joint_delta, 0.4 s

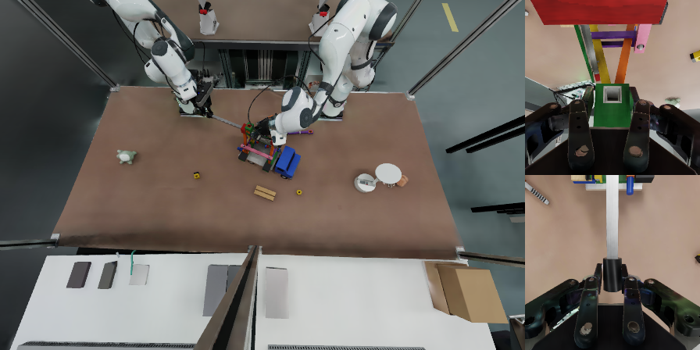R joints 45 -45 -8 -163 3 132 -29, 269 -285 279, 7 24 -97, 91 -40 -3, 24. L joints -61 14 19 -109 -59 122 -75, 380 -33 282, -29 -60 -74, 90 -43 0, 40. Camera 877 25 1053, -31 0 -95, -2 100 0

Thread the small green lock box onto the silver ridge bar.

R486484555489478519539476 L496502497501496507493460
